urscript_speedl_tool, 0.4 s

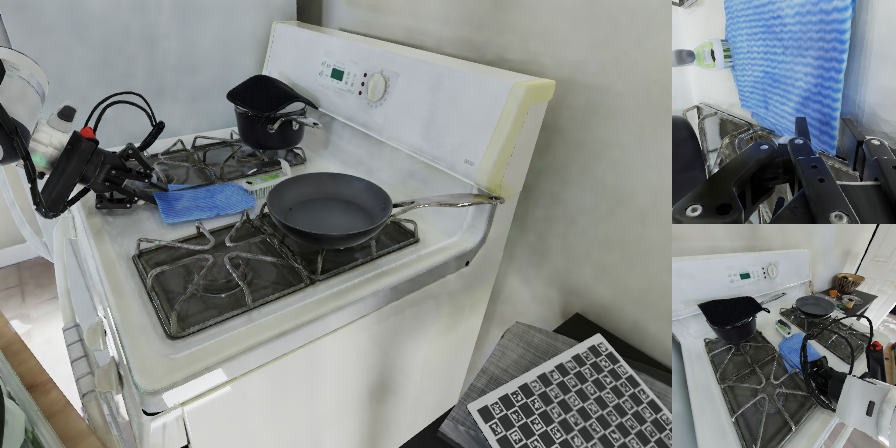R -333 391 719, 71 60 35, -54 80 -27, 29. Camera 415, 2 53 85, 100 -3 0

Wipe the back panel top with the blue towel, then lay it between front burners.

speedl(in_tool([0.001, -0.034, -0.016, 0.26, -0.01, 0.00]), a=5)
rq_move(169)
